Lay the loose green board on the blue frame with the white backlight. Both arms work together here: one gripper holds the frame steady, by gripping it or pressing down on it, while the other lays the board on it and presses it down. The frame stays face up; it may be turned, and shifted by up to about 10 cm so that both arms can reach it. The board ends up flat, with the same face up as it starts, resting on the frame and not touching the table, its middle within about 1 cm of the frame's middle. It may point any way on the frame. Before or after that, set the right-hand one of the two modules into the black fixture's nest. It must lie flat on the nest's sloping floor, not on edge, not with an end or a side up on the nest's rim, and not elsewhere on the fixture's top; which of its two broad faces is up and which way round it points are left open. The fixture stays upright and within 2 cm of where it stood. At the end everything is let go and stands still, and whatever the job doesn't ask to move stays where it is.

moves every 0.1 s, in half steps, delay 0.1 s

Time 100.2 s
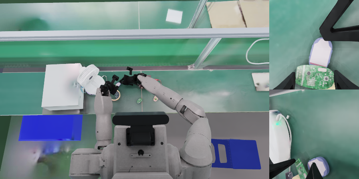C572 R471828372424563515564577504000e591775291 L463830363526586543583503445049e458797232

hold
hold
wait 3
R499508502
R498516503
R498516503
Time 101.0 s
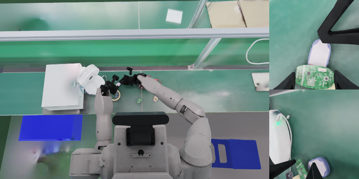C572 R472830372423563515564577503000e591775291 L463830363526586544583503445049e458797232

R496512502
R493508500
R494510498
R498514499
R498514499
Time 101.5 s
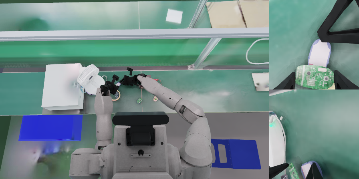C572 R472832373424563515564577503000e590775291 L463830363526586544583503445049e458797232

R498514499
R498510499
R498508499
R500508497
R500508497
R500508497
R500508497
R498506499
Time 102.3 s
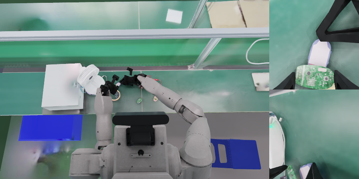C572 R471833373423562515563578504000e589775291 L463830363526586544583503445049e459797232

R500506497
R500506497
R500506497 L507502508
R501506498 L515504517
R500506497 L521506521500502500500
R501506498 L524504518e531496519
R501506498 L515504514e533496516
R500506497 L515508509
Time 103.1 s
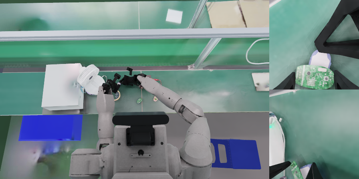C572 R471833373423562515563578504000e589775291 L466831367525586544583504445049e462797235

R501504498 L514512508
R501506498 L508510503
R500506497 L503510502
R500504497 L503512502
R501506498 L502512501
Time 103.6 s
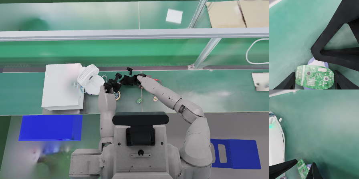C572 R471833373423562515563578504000e589775291 L468832368526586543583504444049e465796237

R501506498 L503508500500502500490
R501506496 L501508498500500500504
R502506497 L501508498e510498500
R501506498 L501508498
R501506498 L503506500
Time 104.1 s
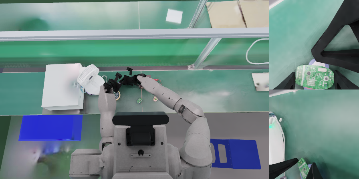C572 R471833373423562515563578504000e589775291 L468833368526586544583504444049e465796237

R501506496 L501506498
R501506496 L500506497
R501506498 L500506497
R501506498 L501506498
R502506497 L500504500500502500514
R502504497 L500504500500500500510
R501506496 L498504499498500499506
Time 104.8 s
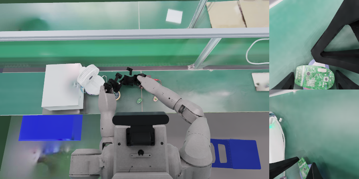C572 R471833373423562515563578504000e589775291 L468834368526586544583503444060e466796237

R502506497 L500496500
R502506497 L500496500
R502506497
R501506496 L500488500
R502506497 L500480500
R502506497 L499480502
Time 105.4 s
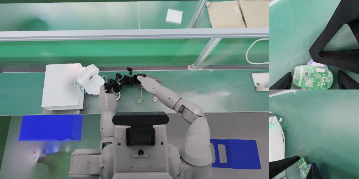C572 R471833373423562515563578504000e589775291 L469832368527586543583502444060e466796237

R500506497 L496484502
R502506497 L496490502500500503476
R502506497 L498492503502500501476
R502506497 L499494502500500500465e512498504
R502506497 L500496503500500500479e514498505
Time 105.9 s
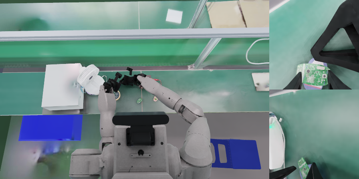C572 R471833373423562516563578504000e589775291 L468830368526586543583503444028e465796237

R502506497 L502500504500500500489
R502506497 L503506502
R502506497 L500512503
R502506497 L502514501
R502506497 L503512500
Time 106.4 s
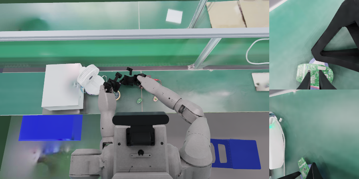C572 R471833373423562516563578504000e589775291 L468832368526586543582503444011e467796237

R502506497 L502510501
R502506497 L503510500
R501504498 L503508500
R501504498 L501508498
R502504497 L501508498
R502504497 L500508500
R501504498 L502508501
R502506497 L500506500
R501504498 L501508498
R501504498 L498488496
R502504497 L496466495
R506478499 L487446485500500500509
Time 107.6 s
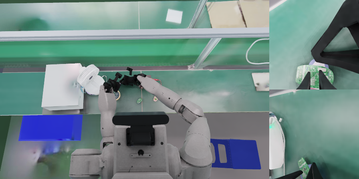C572 R471833373423562516563577504000e589775291 L468831368527586543583502444011e467796237

R509454502 L480434477503500502509
R515432497499500502514 L472432464502498504521
R522422497501500506514 L473436449500500503516e490502467
R529420492501500506530 L474436445499500502524e500500467
R531424486500500503520 L476432449500498500516
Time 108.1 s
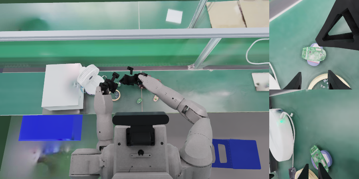C572 R475822370425564515565576504022e595774290 L463813359526586543583504444041e462797233

R523438490501500506528 L489456471503500500509
R515456494501500506519e518502486 L493486490e519498495
R511470496499500504510e508506486 L497504498e534496501
R503476492 L507500498
R499476492 L507498498
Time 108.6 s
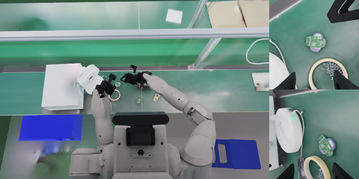C572 R479813368425564516565576504049e601773288 L462807356526586545583504444049e465796231

R504472498
R506472499 Le519498505
R507472500 Le524498505
R503476502
R500482503e499504494
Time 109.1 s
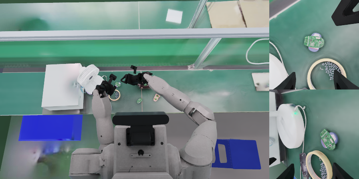C572 R480811367425564515565576504049e602772287 L461808355526586544583504444049e467796231

R499486504e496506495
R496488502
R494486501
R494484501
R496488502
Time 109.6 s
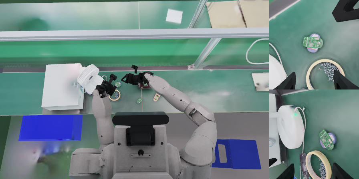C572 R481810367424564515565576503049e602773286 L462808355526586544583504444049e467796231

R497492500
R499494502
R499496502
hold
hold
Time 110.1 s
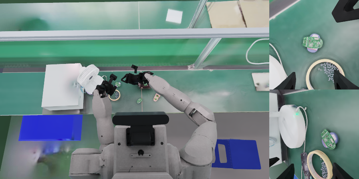C572 R481810367424563515564577503049e602773286 L462808355526586544583504444049e468796231

hold
hold
hold
hold
hold
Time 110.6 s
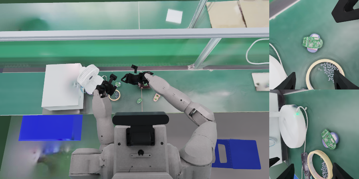C572 R481810367424563515564577503049e602773286 L462808355526586544583504444049e468796231

hold
hold
hold
hold
hold
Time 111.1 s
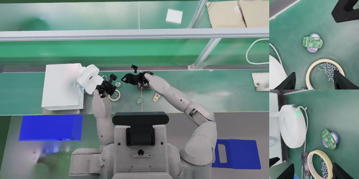C572 R481810367424563515564577503049e602773286 L462808355526586544583504444049e468796231

done
